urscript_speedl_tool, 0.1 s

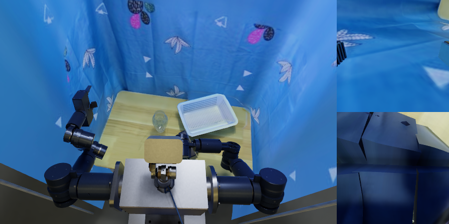R 141 1247 492, 26 95 17, 35 7 -93, 92. L -410 877 647, 0 37 93, -2 93 -37, 92. Camera 1284, 0 85 53, 100 1 0

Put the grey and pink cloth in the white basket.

speedl(in_tool([0.001, 0.002, 0.015, 0.00, 0.00, 0.00]), a=5) # right
rq_move(0) # right
speedl(in_tool([0.000, 0.000, 0.000, 0.00, 0.00, 0.00]), a=5) # left
rq_move(3) # left
